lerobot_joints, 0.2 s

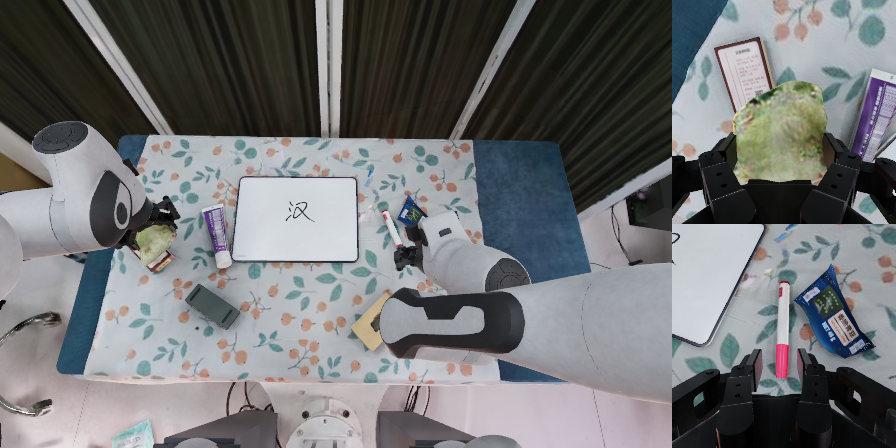R joints 122 -15 -116 -166 10 201 -75, 444 -181 90, 46 19 -87, 38 -93 0, 32. L joints 11 8 2 -140 4 144 -70, 460 367 102, -7 3 -100, 56 -82 -7, 68. Camera 181 -16 858, 38 0 -92, 1 -100 1
{"right_j1.pos": 121.6, "right_j2.pos": -15.3, "right_j3.pos": -115.5, "right_j4.pos": -165.5, "right_j5.pos": 9.7, "right_j6.pos": 201.1, "right_j7.pos": -75.4, "right_grip.pos": 38, "left_j1.pos": 11.1, "left_j2.pos": 7.7, "left_j3.pos": 2.3, "left_j4.pos": -139.5, "left_j5.pos": 4.4, "left_j6.pos": 143.7, "left_j7.pos": -69.6, "left_grip.pos": 80}

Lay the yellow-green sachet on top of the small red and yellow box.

{"right_j1.pos": 121.4, "right_j2.pos": -15.1, "right_j3.pos": -115.5, "right_j4.pos": -165.6, "right_j5.pos": 9.7, "right_j6.pos": 201.2, "right_j7.pos": -75.5, "right_grip.pos": 38, "left_j1.pos": 12.9, "left_j2.pos": 9.7, "left_j3.pos": 3.9, "left_j4.pos": -138.1, "left_j5.pos": 2.3, "left_j6.pos": 144.7, "left_j7.pos": -69.4, "left_grip.pos": 34}
